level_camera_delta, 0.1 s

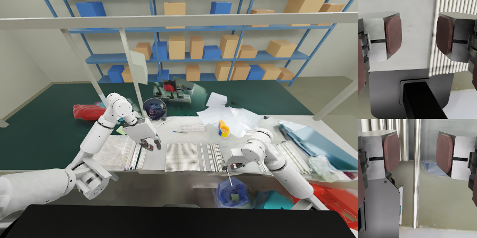R 334 857 338, -1 100 10, 100 1 1, 48. L -174 767 443, 27 96 1, 96 -27 2, 46. Base. Camera 886, -1 73 69, 100 1 0

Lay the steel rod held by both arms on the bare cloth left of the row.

R499499456489498499497 L500500500500500500501
